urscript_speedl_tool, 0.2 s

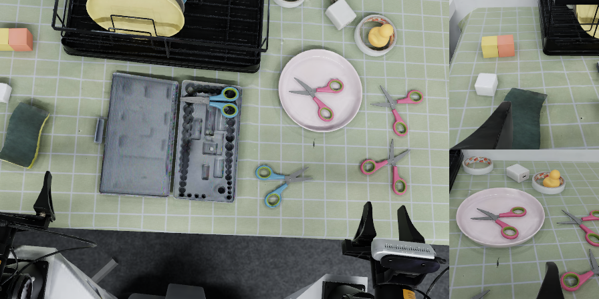R 333 685 3, 12 39 91, 99 -5 -11, 54. L -278 692 57, 8 39 92, 100 0 -9, 100. Camera 864, 9 98 15, 100 -9 0

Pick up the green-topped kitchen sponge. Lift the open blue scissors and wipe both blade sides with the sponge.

speedl(in_tool([0.036, 0.002, 0.032, 0.04, -0.70, -0.06]), a=5) # right
rq_move(135) # right
speedl(in_tool([-0.037, -0.016, 0.046, 0.05, -0.80, 0.09]), a=5) # left
rq_move(0) # left
